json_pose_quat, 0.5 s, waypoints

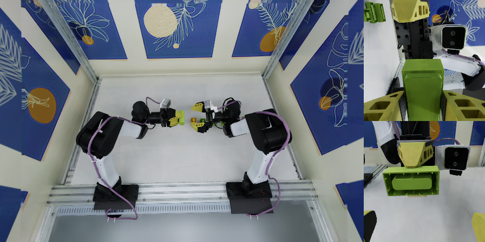R 316 -57 161, 4 100 -1, 100 -4 -2, 91. L 303 3 177, -3 -100 1, -3 1 100, 31. Camera -113 -5 851, 51 0 -86, -2 -100 -1
{"right": {"position": [0.316, -0.057, 0.161], "rotation": [0.495, -0.516, -0.487, -0.501], "gripper": 0.091}, "left": {"position": [0.303, 0.003, 0.177], "rotation": [0.709, 0.705, -0.021, -0.003], "gripper": 0.031}}

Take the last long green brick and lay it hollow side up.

{"right": {"position": [0.313, -0.055, 0.163], "rotation": [0.499, -0.512, -0.491, -0.497], "gripper": 0.092}, "left": {"position": [0.308, 0.007, 0.163], "rotation": [0.705, 0.710, -0.002, -0.015], "gripper": 0.021}}
